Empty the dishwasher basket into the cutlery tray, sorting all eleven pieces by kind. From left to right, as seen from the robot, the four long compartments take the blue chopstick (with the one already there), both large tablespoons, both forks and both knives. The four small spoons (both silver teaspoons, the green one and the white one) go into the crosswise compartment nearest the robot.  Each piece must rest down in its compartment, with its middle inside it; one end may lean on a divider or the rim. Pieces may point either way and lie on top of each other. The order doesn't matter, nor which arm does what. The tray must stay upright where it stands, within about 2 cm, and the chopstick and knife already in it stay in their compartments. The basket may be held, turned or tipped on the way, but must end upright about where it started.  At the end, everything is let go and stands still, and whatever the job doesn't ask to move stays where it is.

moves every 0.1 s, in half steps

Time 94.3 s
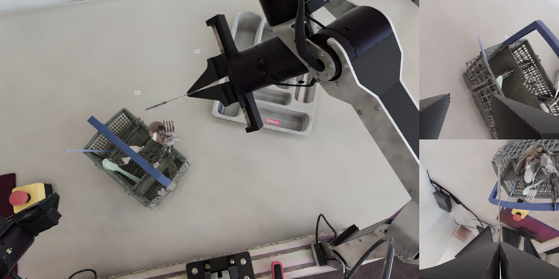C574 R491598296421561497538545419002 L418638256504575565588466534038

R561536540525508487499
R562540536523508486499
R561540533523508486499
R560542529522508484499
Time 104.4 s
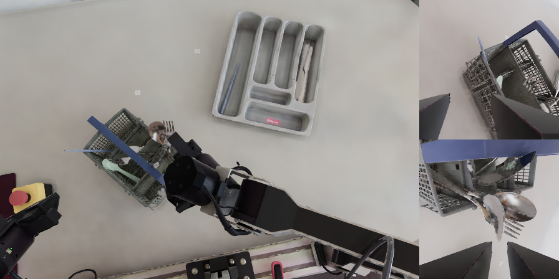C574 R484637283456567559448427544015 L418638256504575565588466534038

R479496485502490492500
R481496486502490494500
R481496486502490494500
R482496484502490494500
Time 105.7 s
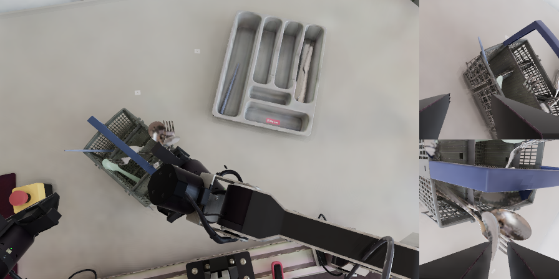C574 R480636280456569557439430538015 L418638256504575565588466534038

hold
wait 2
R497512516502498501510
R495522530502498501510
R500522527500500500506
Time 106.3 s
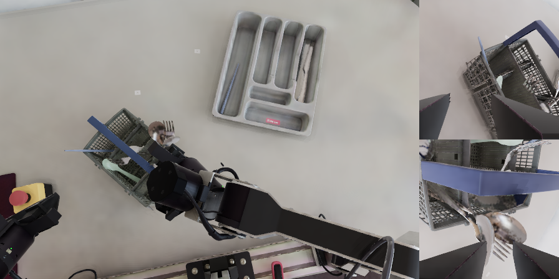C574 R478637281454568557439429535024 L418638256504575565588466534038

R503528530
R498524529
R499526529
R504520522
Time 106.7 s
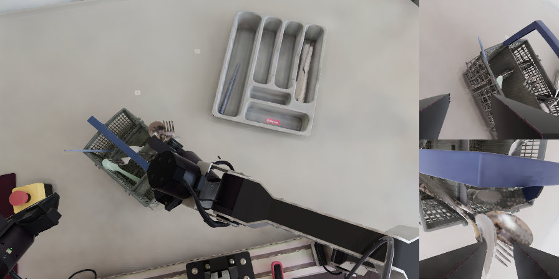C574 R477640285454568557439429535025 L418638256504575565588466534038

R503516518
R500514519
R499514518
R500516519
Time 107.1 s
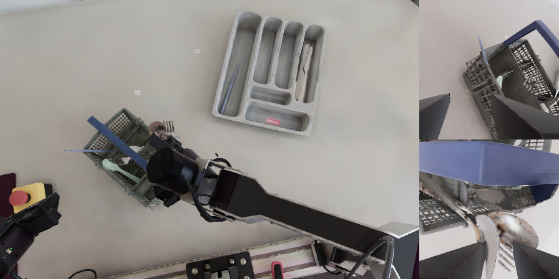C574 R476643286454569556438430535025 L418638256504575565588466534038

R499514518
R500512519
R502508515
R504502514
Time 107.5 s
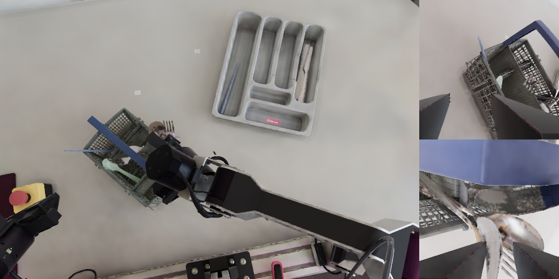C574 R475645287454569556438430535025 L418638256504575565588466534038

R505500512
R505498512
R503498509
R505498510
R504498507
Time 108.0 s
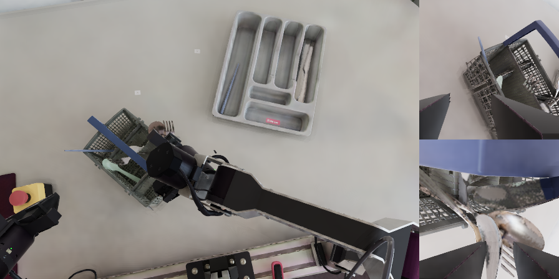C574 R475645288455569557438430536025 L418638256504575565588466534038

R503500505
hold
hold
hold
R500500500501500498475
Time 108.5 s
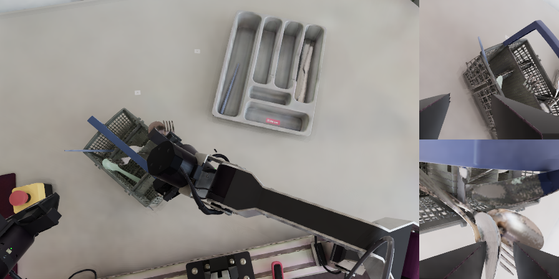C574 R475645289455569557439430536018 L418638256504575565588466534038

R500500500501500498475
R500500500501500498488
hold
R502504499
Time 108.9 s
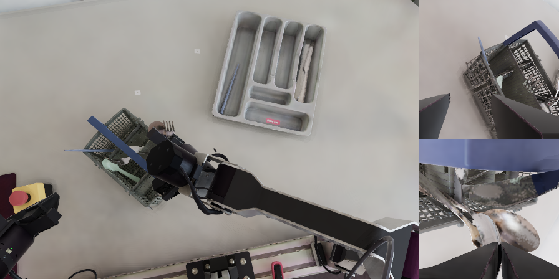C574 R475644289454568557439429536003 L418638256504575565588466534038

R501504498
R511484499
R521464500499498498498
R534442506494498498498
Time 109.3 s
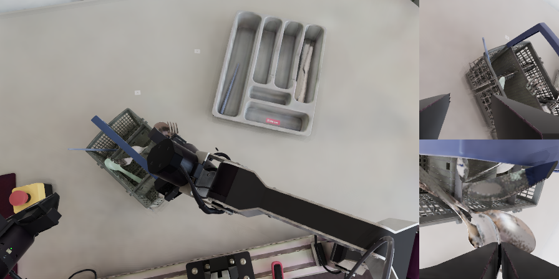C574 R478643289456571555436433536003 L418638256504575565588466534038

R540422512491500501498
R547402525487502509498
R553396533483500514498
R557406545480500517498
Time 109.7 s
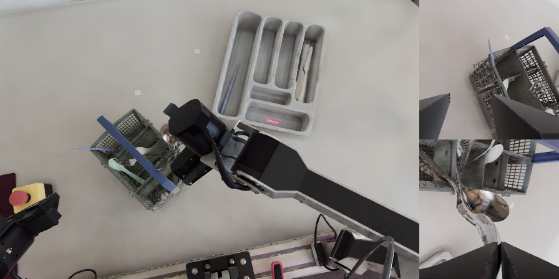C574 R487629293454577545437436544003 L418638256504575565588466534038

R558416551478502516498
R544440547481502513498
R529456540488502511498
R518474529491502510498
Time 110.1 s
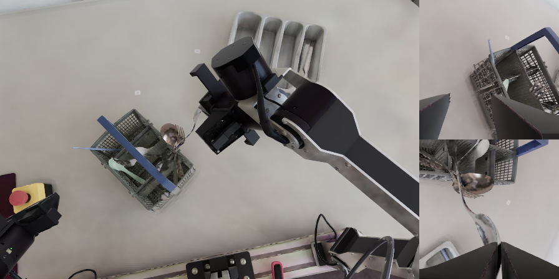C574 R495619299448578535441438552003 L418638256504575565588466534038

R513482525494502506498
R511482520496500505498
R507484517496500505498
R507486517496500505498
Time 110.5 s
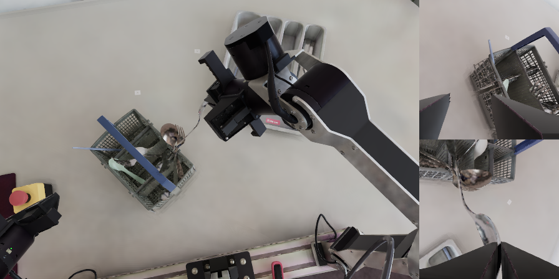C574 R498618302447579531442439554003 L418638256504575565588466534038

R507488517496500505498
R507486517496502505498
R508486515498502506498
R503488511
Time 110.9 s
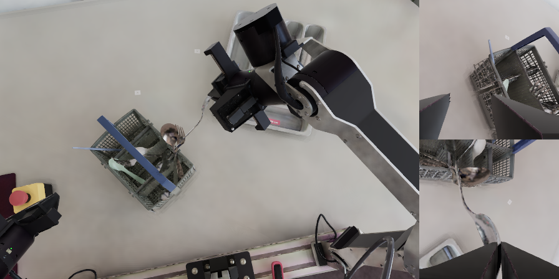C574 R499617304446579529443440556003 L418638256504575565588466534038

R500490506
R497490503
R497490503
R497492503
R499492504
R499494502
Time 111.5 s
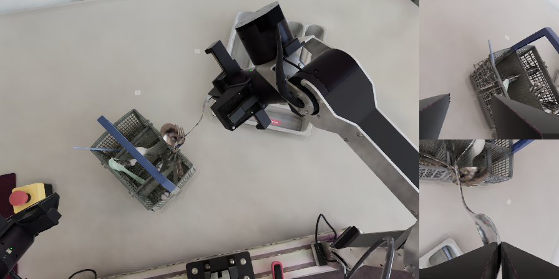C574 R499617305445579529443440556003 L418638256504575565588466534038

R499494502
R499496502
hold
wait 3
R511494497498506499498
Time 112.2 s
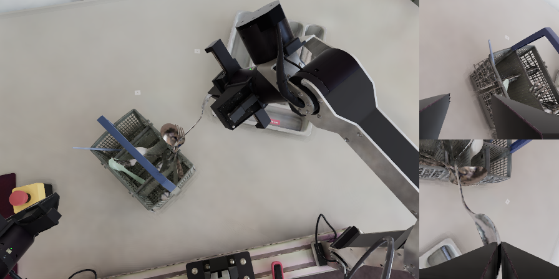C574 R499616305445578529444440557003 L418638256504575565588466534038

R523486494496512499498
R537484488492524498498
R545478484492534500498
R548480479492536500498
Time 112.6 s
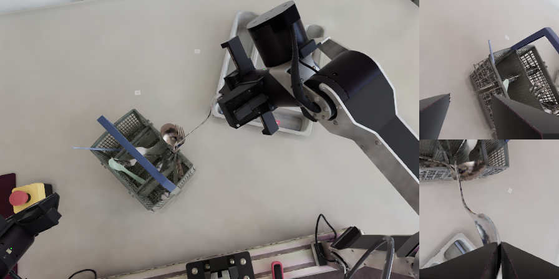C574 R506614303451580534456443569003 L418638256504575565588466534038

R549484477490538497498
R550490486490538497498
R549490496492536498498
R546492508494538500498
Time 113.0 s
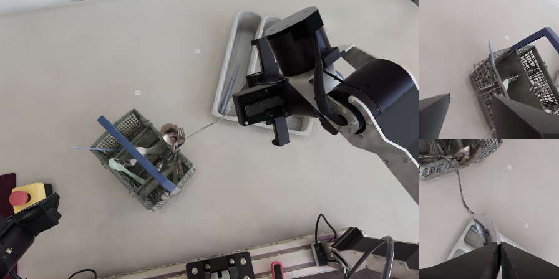C574 R515612302461583540476449583003 L418638256504575565588466534038

R544496520496540501498
R535500528497540503498
R530502530499540504498
R525510535499540502498
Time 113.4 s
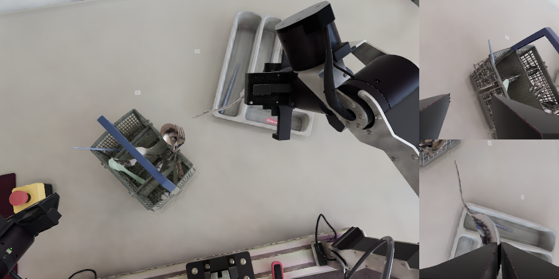C574 R522611307472583548502450587003 L418638256504575565588466534039

R519514539501540502498
R517522541501540504498
R517528541501540504498
R519532539501540504498
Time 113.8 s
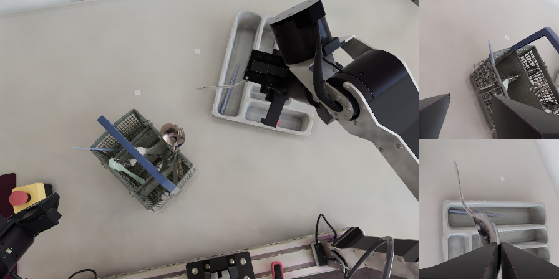C574 R525614315483581557530449581003 L418638256504575565588466534039

R517536539499538504498
R515538538501538504498
R515540538501540502498
R516542536503540503498
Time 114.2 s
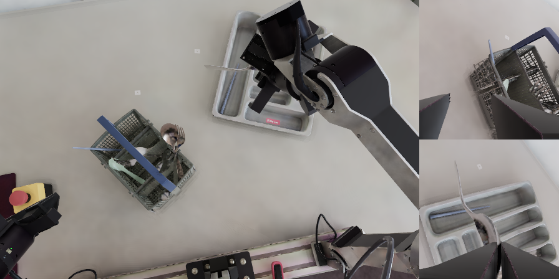C574 R528619323495579561554450568003 L418638256504575565588466534039

R516544536503538505498
R517544534503538505498
R517544532503540505498
R516546530505538506498
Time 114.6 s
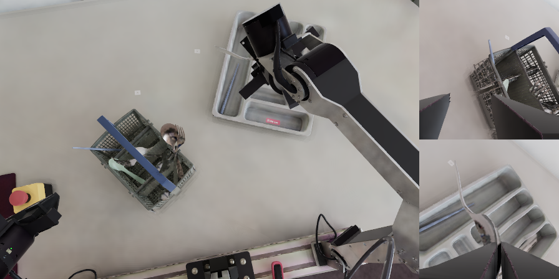C574 R531626330508577564573452549003 L418638256504575565588466534039

R518548531505538506498
R520550529505538506498
R521550527505538504498
R520550525506538506498
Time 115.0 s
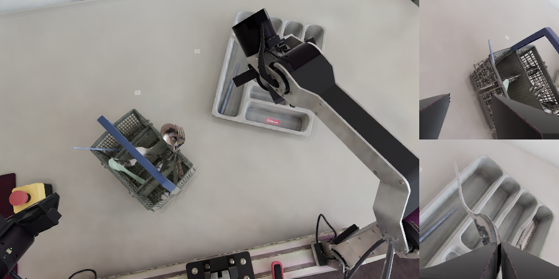C574 R534634335520574564586456524003 L418638256504575565588466534039

R520550525506538506498
R523552522506538506498
R525552522506538506498
R523552522508538507498
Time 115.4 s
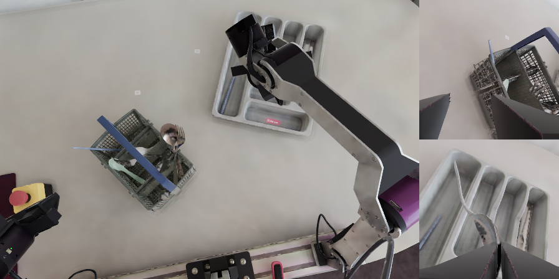C574 R538642340532573561592462497003 L418638256504575565588466534039

R523554520508538507498
R519554518510536509498
R519552518512534510498
R515554519514534510498
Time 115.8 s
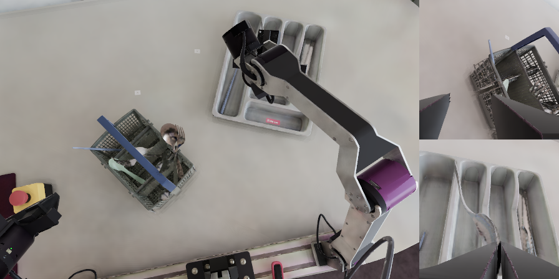C574 R541652344541571557591472470003 L418638256504575565588466534039

R512560516513534512498
R502570513512532516498
R496568511512528516498
R498548506506516508498
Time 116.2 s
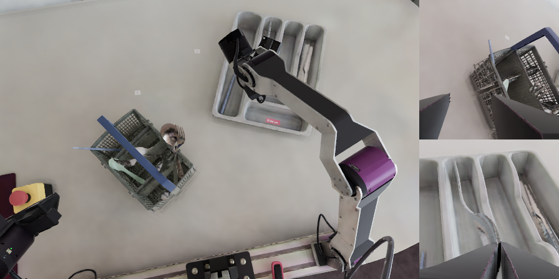C574 R541663347544571555585486450003 L418638256504575565588466534039

R497540503505510506498
R493536502506512508498
R494534500504510507498
R492530500502506507498
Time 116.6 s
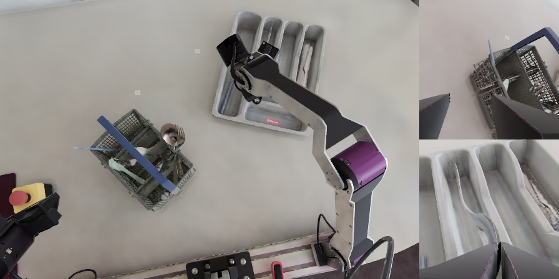C574 R540668348544571555582494443003 L418638256504575565588466534039

R494526498501506504498
R495522496501504502498
R495520496501504502498
R492518498
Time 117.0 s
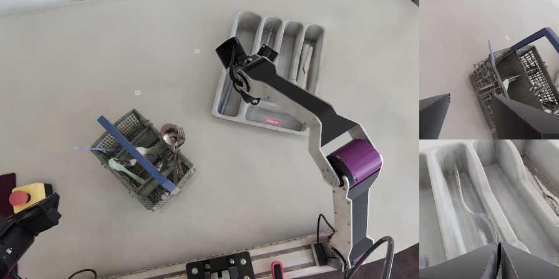C574 R540672348543572554580497440003 L418638256504575565588466534039

R492520498501504502498
R492520498
R495514496
R495506494
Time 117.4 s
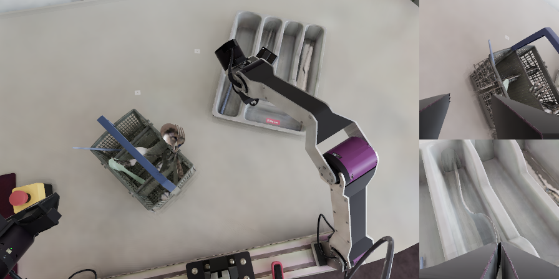C574 R540674349543572554579499438003 L418638256504575565588466534039

R495502496
R495502494
R495502494
R497502495
R497502497
R495502496
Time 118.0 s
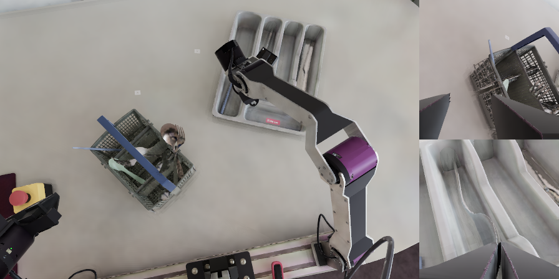C574 R540675348543572554579499438003 L418638256504575565588466534039

R494502498
R496500499
hold
hold
hold
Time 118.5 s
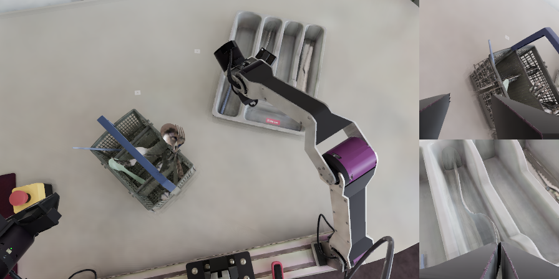C574 R539675348543572554579499438003 L418638256504575565588466534039

R500500500499500502514
R500500500499500502514
R500500500500500500510
hold
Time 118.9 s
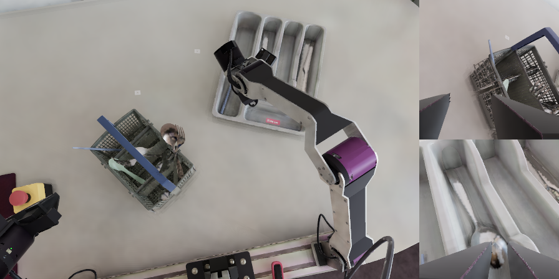C574 R539675348543572554579499439015 L418638256504575565588466534039

hold
hold
hold
R501484498
R499468498
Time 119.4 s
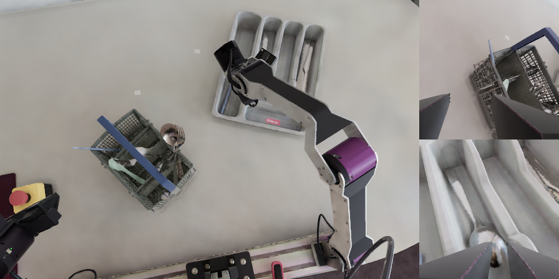C574 R540675348544573553579497438015 L418638256504575565588466534039

R490452493501496502500
R479432494506492506500
R465428485510480507500
R458436474512472508500
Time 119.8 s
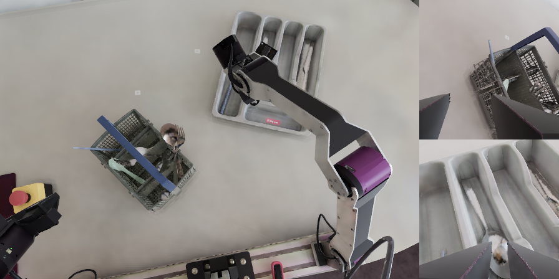C574 R535663346537571560584503445015 L418638256504575565588466534039

R451452462514466510500
R450462458515464511500
R452472452515464511500
R453476448517464512500
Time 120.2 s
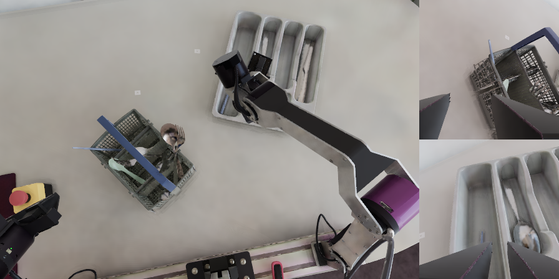C574 R525656339515566574594514468015 L418638256504575565588466534039

R454484446518464510500
R454490444518464510500
R454494444518464510500
R457496443518464510500
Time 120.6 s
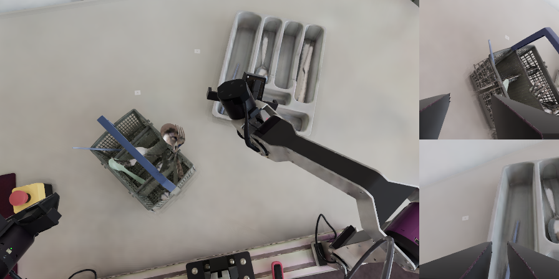C574 R515653330491556583597523495015 L418638256504575565588466534039

R459496443518464510500
R459498442520464510500
R462498440520466510500
R464498439520466510500
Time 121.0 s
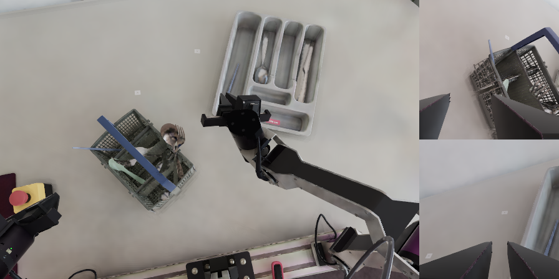C574 R506652319467542584593530522015 L418638256504575565588466534039

R466498439520466508500
R468496440522466509500
R471496439522466511500
R473496437520466510500
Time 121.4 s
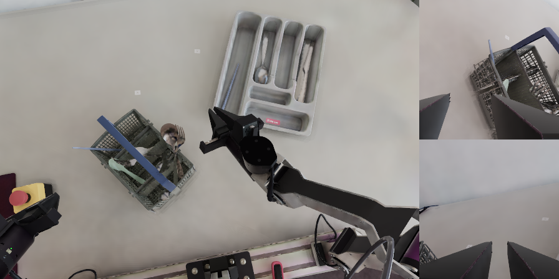C574 R499649308444525579582531548015 L418638256504575565588466534039

R473500437520468508500
R474500442519470508500
R483508459510480503500
R489508467508484500500
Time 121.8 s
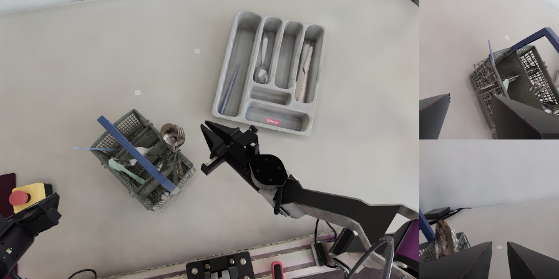C574 R494647299430512571570529565015 L418638256504575565588466534039

R487502469512484502500
R488504471510484503500
R491506474506486502500
R493506481504490499500
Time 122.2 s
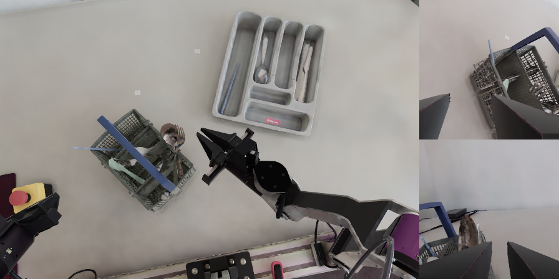C574 R492646294423506564563526573015 L418638256504575565588466534039

R495504484504492499500
R493504483506492502500
R493504481506492502500
R493506481504492499500
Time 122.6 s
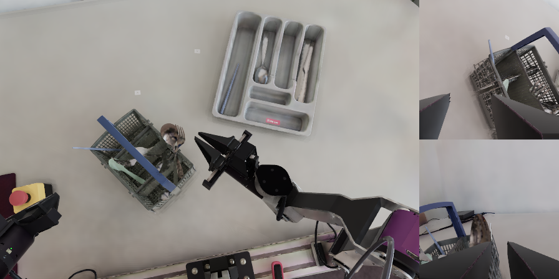C574 R491646292420502561559524577015 L418638256504575565588466534039

R496504486502494499500
R499504491
R499506496
R499504496
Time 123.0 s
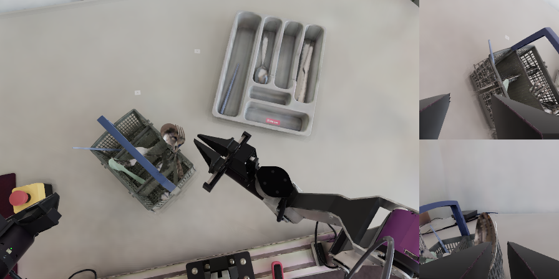C574 R490646291420502559558524578015 L418638256504575565588466534039

R499504498
R499504498
hold
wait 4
R488504507500498500505
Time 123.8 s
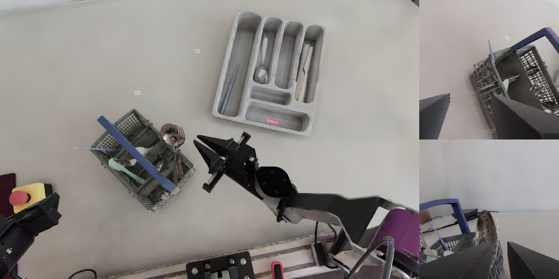C574 R490647290419503559558524578016 L418638256504575565588466534039

R475506513500498500505
R479502513
R479498514
R479500514
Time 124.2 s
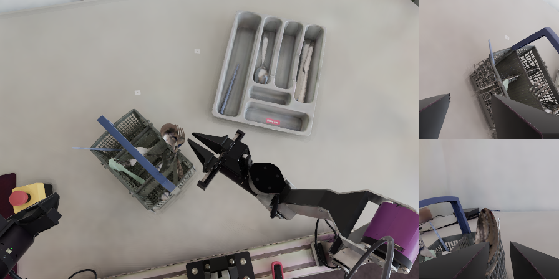C574 R486647292418503558557524579019 L418638256504575565588466534039

R478500516502498501500
R484498510
R490498512
R489498515
